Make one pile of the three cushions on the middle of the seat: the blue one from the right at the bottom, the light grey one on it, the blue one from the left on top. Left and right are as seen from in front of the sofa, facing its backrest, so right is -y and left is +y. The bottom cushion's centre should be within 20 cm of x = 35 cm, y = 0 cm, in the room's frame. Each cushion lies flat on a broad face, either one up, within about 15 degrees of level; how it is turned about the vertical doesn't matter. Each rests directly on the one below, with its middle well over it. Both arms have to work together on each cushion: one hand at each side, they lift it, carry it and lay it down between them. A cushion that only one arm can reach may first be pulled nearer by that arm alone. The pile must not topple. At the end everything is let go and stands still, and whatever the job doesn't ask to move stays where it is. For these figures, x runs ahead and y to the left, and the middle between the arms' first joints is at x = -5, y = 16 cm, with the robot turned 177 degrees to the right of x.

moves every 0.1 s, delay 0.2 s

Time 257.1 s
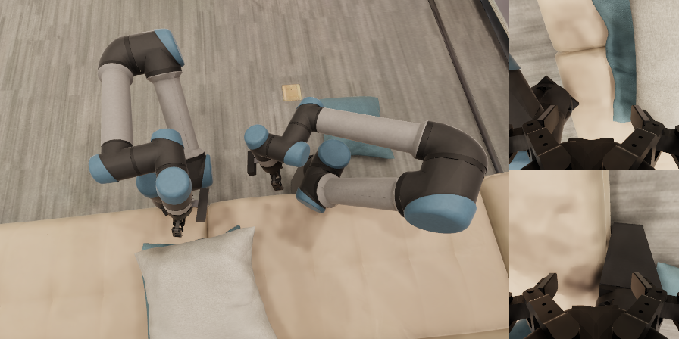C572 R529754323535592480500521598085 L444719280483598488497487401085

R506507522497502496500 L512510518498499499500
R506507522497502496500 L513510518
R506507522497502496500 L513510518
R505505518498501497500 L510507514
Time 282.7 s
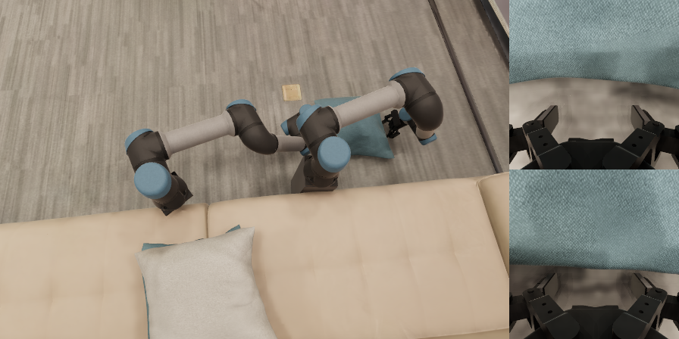C572 R700881435457590496494501600085 L598878429537593501507499400085

R495497502 L504499499
R496498502 L503499499
R496498502 L503498499
R496498502 L503498499
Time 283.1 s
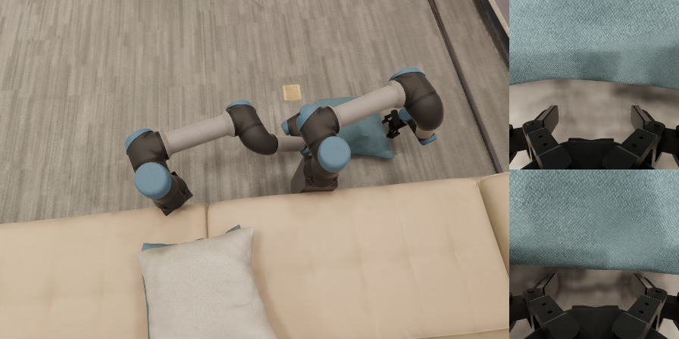C572 R700881435457590496494501600085 L598878430537593501507499400085

R496498502 L503498499
R496498502 L503498499
R496498502 L503498499
R496498502 L503498499
R496498502 L503498499
R496498502 L503498499
R496498502 L503498499
R496498502 L503498499
R493493502 L501493500
R491487501499500500500 L498488501499501499500
R488482500498501500500 L496483503
R487478500 L494479504498502498500
R486476499497502499500 L494475506498502498500
R486475499497502499500 L494473508498503497500
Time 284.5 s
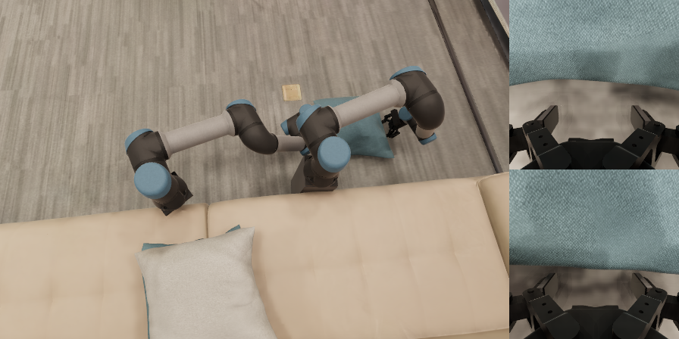C572 R698879435457590496495502600085 L597877429537593500506498400085

R487475499497502499500 L495471508498503497500
R487475499497502500500 L495470509498503497500
R485476499496502500500 L493472510498503497500
R483478498496503500500 L491474511497503497500
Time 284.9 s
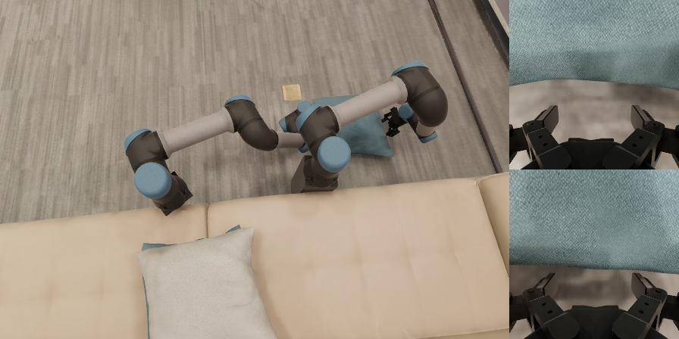C572 R696873434458591495497504600085 L594873430537593497504495400085

R481479498495503499500 L489476511497503497500
R479480497495504499500 L487477512496504497500
R478481497495504499500 L486478512496504497500
R478481497495504499500 L486478512496504497500
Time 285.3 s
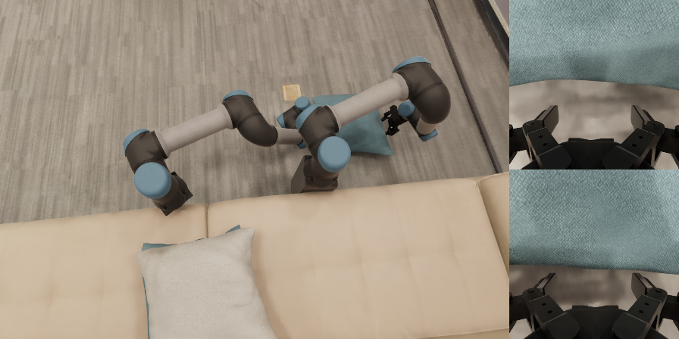C572 R693869433458591493499508600085 L591869432538592493501492400085

R478481497495504499500 L486478512496504497500
R478481497495503499500 L486478512496504498500
R482485498496503499500 L490481510497503498500
R482485498497503499500 L490481510497503498500
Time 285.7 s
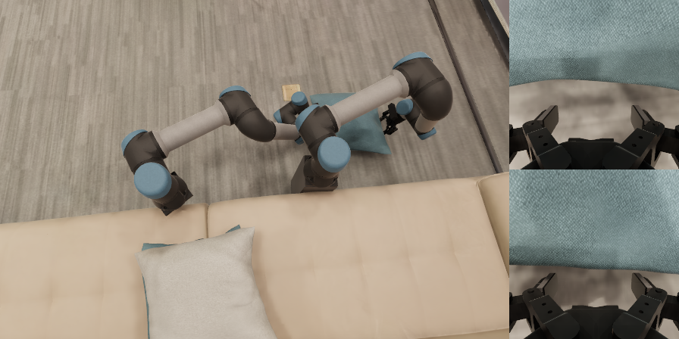C572 R688865432459591491503512599085 L587866434539591489498488401085

R481485497497503500500 L490482510497503498500
R480484497497503500500 L488481510497504497500
R478483497496503500500 L487481511497504497500
R477482497496503499500 L487481511497504497500
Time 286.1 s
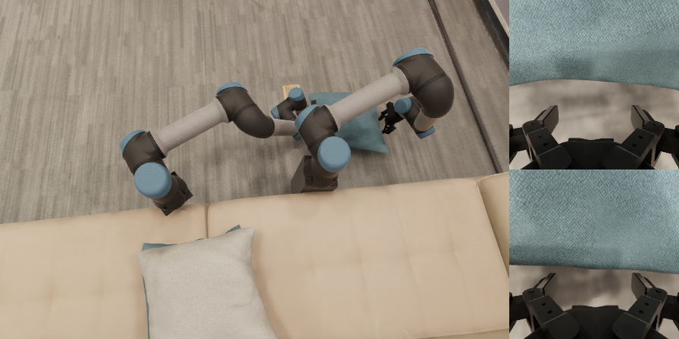C572 R685862431460591489506514599085 L583864436539591485496485401085

R477482497496503499500 L486480511497504497500
R477482496496504499500 L486480511497504497500
R477482496496504499500 L486480511497504497500
R481486497497503499500 L490483509498503498500
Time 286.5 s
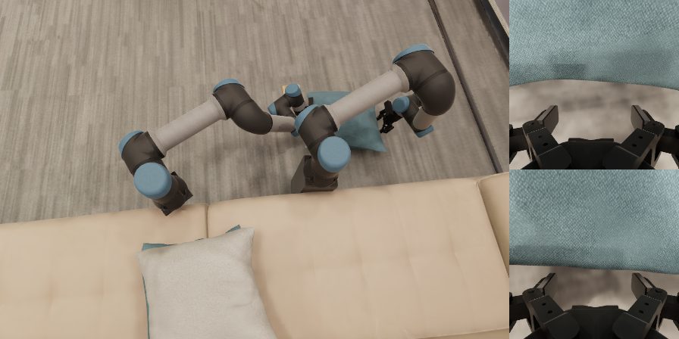C572 R680858430460591488509517598085 L579862438539590481492482402085

R481485498497503499500 L490483509498503498500
R481485498497503499500 L490483509498503498500
R480484497497503500500 L489482509498503498500
R478483497497503500500 L488482510497503497500
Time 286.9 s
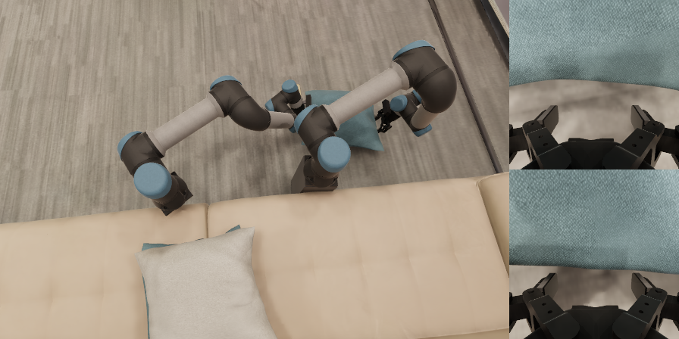C572 R676855429461591486512520597085 L575860440540589478489480403085

R477483497497503500500 L487481510497504497500
R477483497497503499500 L487481510497504497500
R477482497497503499500 L486481510497504497500
R477482496497503499500 L486481510498504497500
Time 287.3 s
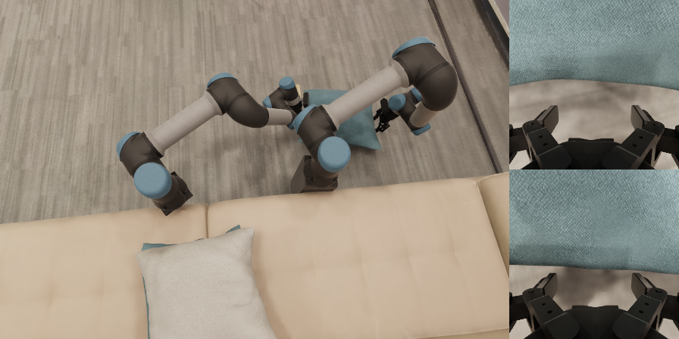C572 R672852428461591485514522597085 L571857442540588474486478403085

R481485497497503499500 L490483508498503498500
R481485497497503499500 L490483508498503498500
R481485497497503499500 L490484508498503498500
R479485497497503499500 L489483508498503498500
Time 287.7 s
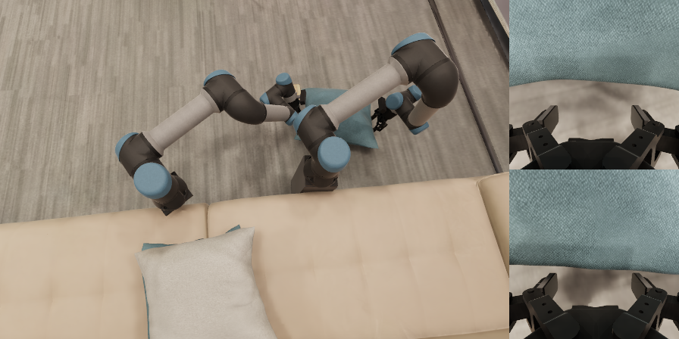C572 R668848427461591484517524596085 L568855443540587471483475404085

R478484497497503499500 L488483509498503497500
R477483497498503499500 L487482509498503497500
R477483497498503499500 L487482509498503497500
R477482497498503499500 L487482509498504497500
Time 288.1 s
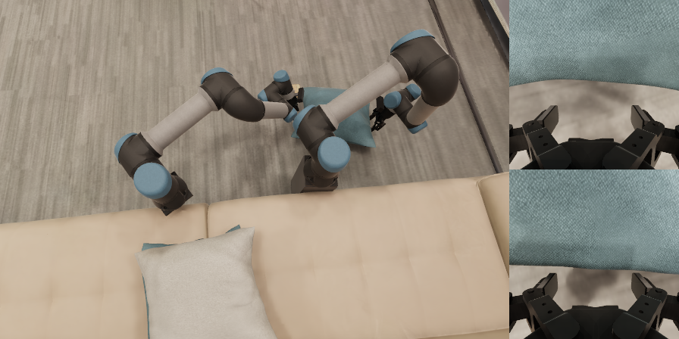C572 R664845426462591483520526594085 L564853445540586468481474405085

R477482497497503499500 L487482509498504497500
R481485498498502500500 L491484508499503498500
R481486498498502500500 L491484507499503498500
R481486497498502500500 L490484507499503498500
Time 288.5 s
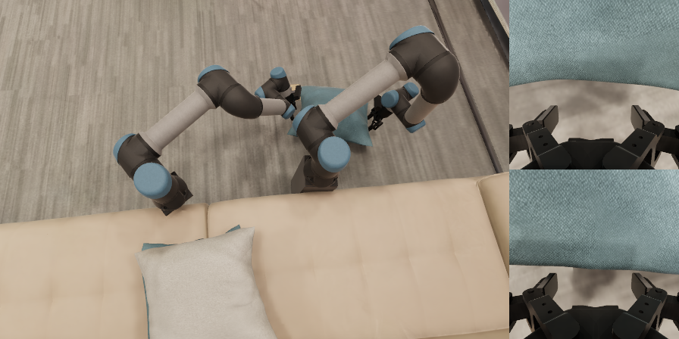C572 R659842425462591483523527593085 L560851447540585465478472407085

R479485497498503499500 L489484508499503498500
R478484497498503499500 L488484508499503497500
R477483497498503499500 L487483508499503497500
R477482497498503499500 L487483508498503497500
